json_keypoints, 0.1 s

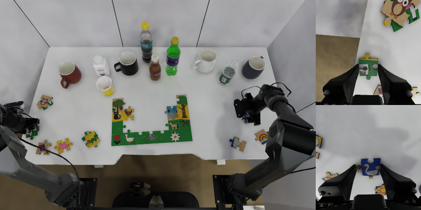R 307 -420 12, 0 -1 -100, 100 9 0, 63. L 248 551 12, -1 0 -100, 22 -97 0, 49. Camera 0 -8 850, 39 -1 -92, -1 -100 0
{"right": {"points": [306.4, -417.9, 132.4, 265.5, -423.5, 12.4, 348.0, -415.8, 12.5]}, "left": {"points": [248.6, 551.1, 132.4, 255.7, 517.4, 12.4, 240.3, 584.3, 12.4]}}

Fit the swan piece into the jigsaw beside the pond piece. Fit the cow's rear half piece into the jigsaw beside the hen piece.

{"right": {"points": [310.1, -417.8, 157.4, 272.9, -423.2, 37.1, 349.8, -415.9, 37.8]}, "left": {"points": [249.7, 550.3, 156.2, 255.0, 519.3, 36.2, 240.9, 580.6, 36.2]}}
